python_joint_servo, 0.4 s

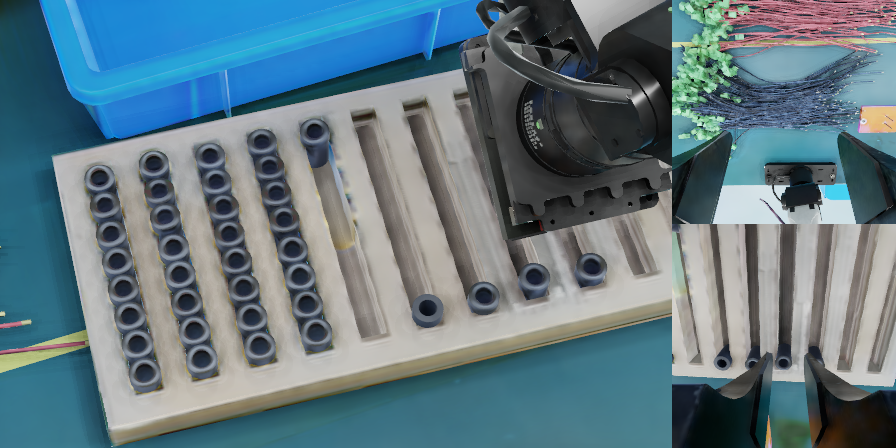R joints 15 87 55 -31 6 16, 317 -226 72, 45 1 -89, -5 -100 -4, 26. L joints 12 85 111 -87 6 10, 276 344 317, 50 -1 -87, -1 -100 0, 87. Camera -57 18 821, 46 -16 -87, -32 -95 1
right.servo_j([0.255, 1.523, 0.963, -0.546, 0.106, 0.285])
right.gripper.move(0.026)
left.servo_j([0.203, 1.479, 1.934, -1.511, 0.109, 0.180])
left.gripper.move(0.087)

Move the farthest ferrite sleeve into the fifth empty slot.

right.servo_j([0.370, 1.677, 1.106, -0.414, 0.224, 0.397])
right.gripper.move(0.025)
